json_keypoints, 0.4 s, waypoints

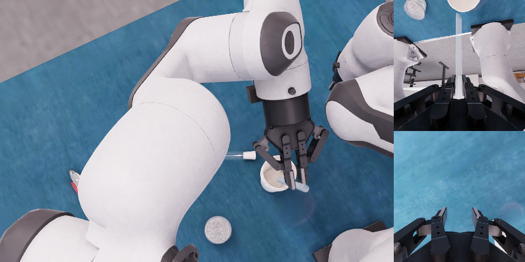R 324 -325 164, 0 0 -100, -92 40 0, 44. L 203 -140 277, -80 15 -58, -19 -98 0, 11. Camera 128 83 1112, 25 -12 -96, -42 -91 0
{"right": {"points": [323.1, -324.7, 283.6, 352.9, -337.3, 163.7, 294.4, -311.8, 163.4]}, "left": {"points": [298.7, -158.2, 347.3, 199.9, -155.1, 277.4, 205.7, -124.8, 277.4]}}

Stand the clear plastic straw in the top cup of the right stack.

{"right": {"points": [322.9, -324.6, 283.5, 352.7, -337.2, 163.6, 294.3, -311.8, 163.3]}, "left": {"points": [309.7, -167.3, 332.5, 208.8, -162.7, 266.9, 211.7, -142.7, 266.9]}}
